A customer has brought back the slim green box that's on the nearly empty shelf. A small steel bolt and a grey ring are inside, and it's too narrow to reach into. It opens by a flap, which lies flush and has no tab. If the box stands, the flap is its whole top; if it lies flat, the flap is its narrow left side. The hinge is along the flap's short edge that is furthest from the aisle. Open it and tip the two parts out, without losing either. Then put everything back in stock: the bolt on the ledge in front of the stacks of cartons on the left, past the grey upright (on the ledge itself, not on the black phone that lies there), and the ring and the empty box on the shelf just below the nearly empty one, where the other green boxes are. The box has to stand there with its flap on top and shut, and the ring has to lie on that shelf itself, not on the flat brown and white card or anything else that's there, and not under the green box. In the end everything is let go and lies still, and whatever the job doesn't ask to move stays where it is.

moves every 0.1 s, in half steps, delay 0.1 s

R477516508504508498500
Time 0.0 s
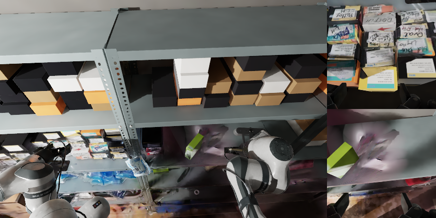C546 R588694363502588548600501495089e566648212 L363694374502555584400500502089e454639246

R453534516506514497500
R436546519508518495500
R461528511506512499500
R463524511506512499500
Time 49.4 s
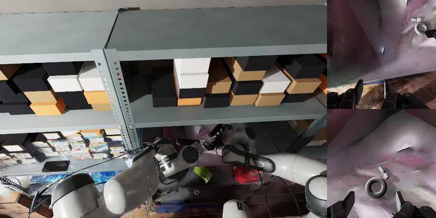C546 R571755411462585537570501571074e627646291 L529738374505591541599500488040e447625277

R472532524502524498500
R487524513502514500500
R498518506
R508514501
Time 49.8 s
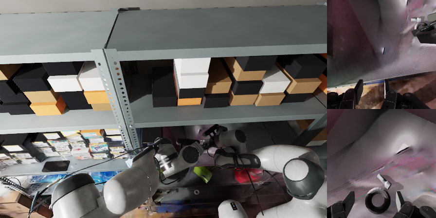C546 R566760415468585541579500561074e618640301 L529738374505591541599500488040e447625277

R504512502
R496508502500498500460
R498504504500500500460
R500500502502500500460
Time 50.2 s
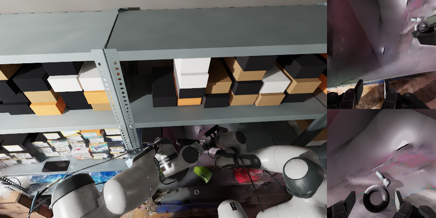C546 R567762415467585541579500562066e618641302 L529738374505591541599500488040e447625277

R500502502502500500460
R500502500500500500460
R500502500500500500460
R500502500500500500460
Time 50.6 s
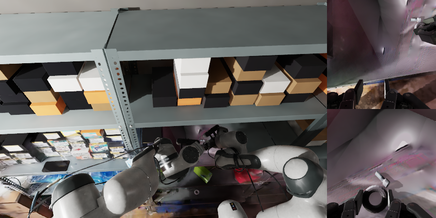C546 R567762415467585542579500562046e618641302 L529738374505591541599500488040e447625277

R500502500500500500460
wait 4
R500490500
R500478500
R501458490
R504448478
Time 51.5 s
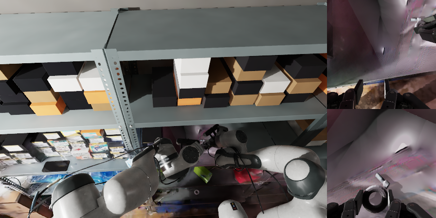C546 R567759415467585542579500562046e619640300 L529738374505591541599500488040e447625277

R504466480
R501488492
hold
R498496504
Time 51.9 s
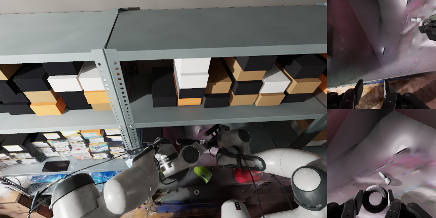C546 R567754412467585541579500562046e619638294 L529738374505591541599500488040e447625277

R502496502
hold
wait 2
R518498475
R536498451
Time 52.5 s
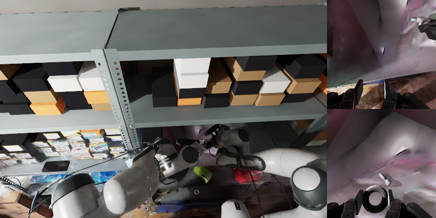C546 R567754412467585542579500562046e619638293 L529738374505591541599500488040e447625277

R548496434
R525496460
R523496464
R530496456
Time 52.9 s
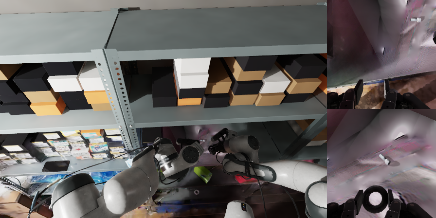C546 R575754402467585542579500561046e623639280 L529738374505591541599500488040e447625277

R545494438500502500490
R530496456
R521498464
R527498460
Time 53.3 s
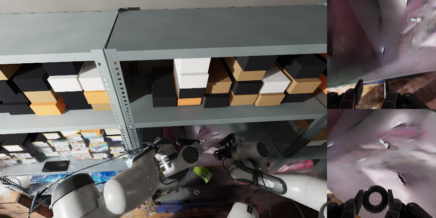C546 R582753392467585542579500561046e624641265 L529738374505591541599500488040e447625277

R545496442
R530496454
R523496460
R530496458498502498490
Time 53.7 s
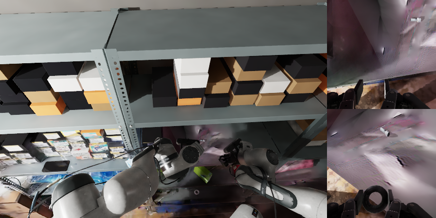C546 R589753382467585542579500561046e624645251 L529738374505591541599500488040e447625277

R545496442
R530496456e492532427
R523506462e497534442
R531514462
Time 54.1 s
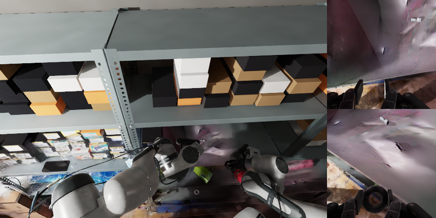C546 R596752373468585543580500560046e621649238 L529738374505591541599500488040e447625277

R538516457
R533530463502502502490
R527550470502504502490
R521546484
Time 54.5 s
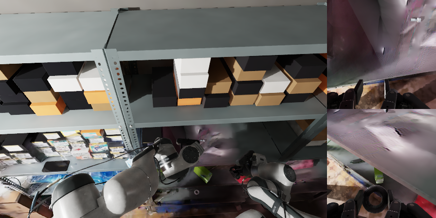C546 R603757365468584543581500559046e619652232 L529738374505591541599500488040e447625277

R514548495502502500490
R512560503502502500490
R516576503502504500490
R514574505e551518558
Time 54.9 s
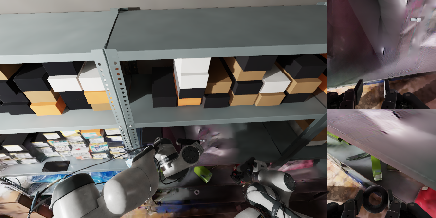C546 R606768363468584545582500557046e623653237 L529738374505591541599500488040e447625277

R514574505502504500490e552526554
R514576505
R508550505
R507546507502502500490
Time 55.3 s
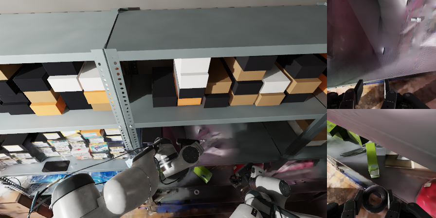C546 R608784364469583547583500556046e634658249 L529738374505591541599500488040e447625277

R512556501502504502490
R514578499502504502490
R507552507
R509548507502502498490
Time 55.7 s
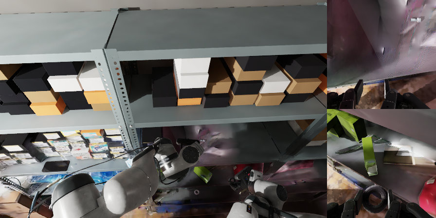C546 R610794364469582548584501554046e639663258 L529738374505591541599500488040e447625277

R510558501502504500490
R512578501
R505552508502502500490
R509548507e526594434
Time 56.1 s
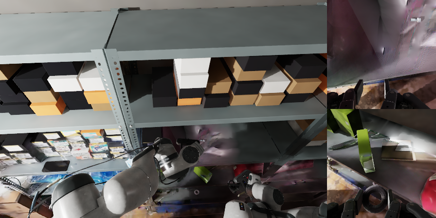C546 R612806365469581550585501552046e644670270 L529738374505591541599500488040e447625277

R512556495502504500490e526620384
R532578499504510498490e527648372
R522558498506506499490
R493546511500498500490
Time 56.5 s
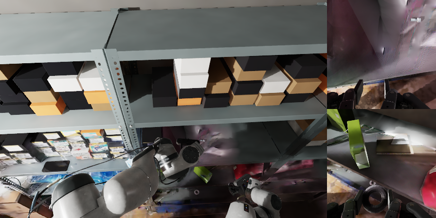C546 R614818364470579553587500549046e648689258 L529738374505591541599500488040e447625277

R512552523
R513572515500502500490
R501568518e497590484 L518506524502502500522
R502552524502504500490e493578485 L536514545502502500522
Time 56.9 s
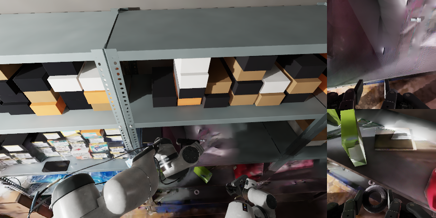C546 R615829368470579553587500549046e649701261 L529738375505591541599500488042e448626278

R503548534 L545520562502502500519
R502534522 L531514537500502500510
R499530534 L531512533500502500500
R494528546 L537514543500504500500
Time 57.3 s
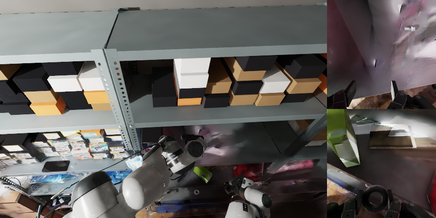C546 R615837373471579554588500547046e648713261 L536741384506590542599500486063e458631281

R493540560502500500490 L545520560
R493532540 L531516537
R497526538e500516554 L532512531500502500500
R496522548e501510566 L537512543500504498500
